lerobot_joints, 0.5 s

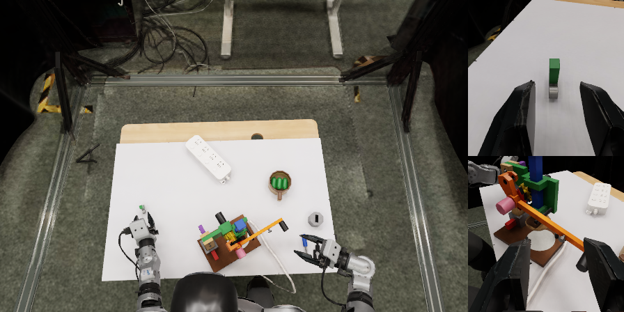R joints 7 -60 9 25 58 -33 80, 191 -232 213, 41 88 -25, 90 -43 -2, 42. L joints -7 15 8 28 -16 -9 7, 317 273 69, 89 28 -35, 30 -95 0, 35. Camera 65 -42 1196, 38 0 -92, -3 -100 -1
{"right_j1.pos": 7.3, "right_j2.pos": -59.5, "right_j3.pos": 8.7, "right_j4.pos": 25.1, "right_j5.pos": 58.2, "right_j6.pos": -33.2, "right_j7.pos": 80.2, "right_grip.pos": 53, "left_j1.pos": -7.4, "left_j2.pos": 15.4, "left_j3.pos": 7.6, "left_j4.pos": 28.1, "left_j5.pos": -16.4, "left_j6.pos": -8.6, "left_j7.pos": 7.2, "left_grip.pos": 44}

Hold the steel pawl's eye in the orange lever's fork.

{"right_j1.pos": 7.0, "right_j2.pos": -60.0, "right_j3.pos": 7.7, "right_j4.pos": 26.3, "right_j5.pos": 59.5, "right_j6.pos": -33.2, "right_j7.pos": 80.5, "right_grip.pos": 54, "left_j1.pos": -7.4, "left_j2.pos": 15.5, "left_j3.pos": 7.5, "left_j4.pos": 28.1, "left_j5.pos": -16.3, "left_j6.pos": -8.6, "left_j7.pos": 7.3, "left_grip.pos": 43}
